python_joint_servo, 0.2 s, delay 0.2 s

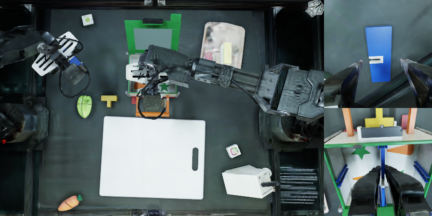R joints -18 29 -17 4 77 -107, 141 5 93, -7 2 -100, 1 100 2, 4. L joints 48 -7 42 2 55 91, 210 295 59, 0 0 -100, -71 70 0, 61. Camera -4 -6 856, 7 -2 -100, 0 -100 2
right.servo_j([-0.323, 0.507, -0.292, 0.075, 1.346, -1.874])
right.gripper.move(0.004)
left.servo_j([0.835, -0.123, 0.729, 0.030, 0.951, 1.581])
left.gripper.move(0.061)

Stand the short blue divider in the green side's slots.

right.servo_j([-0.323, 0.510, -0.284, 0.074, 1.333, -1.874])
right.gripper.move(0.000)
left.gripper.move(0.062)
